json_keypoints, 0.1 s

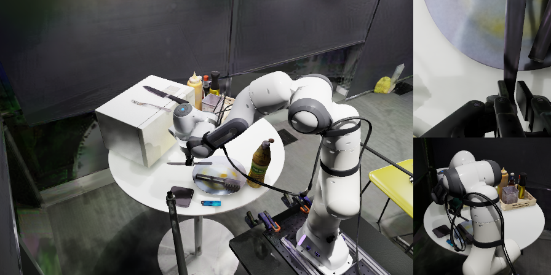R 510 293 98, 16 -16 -97, -82 52 -22, 15. Camera -372 732 1031, 67 -39 -63, -50 -86 0
{"arm": {"points": [491.0, 312.8, 214.5, 524.3, 284.0, 101.5, 495.2, 302.4, 93.7]}}

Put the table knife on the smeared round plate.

{"arm": {"points": [470.8, 263.0, 220.4, 489.6, 255.7, 101.7, 472.5, 266.0, 100.0]}}
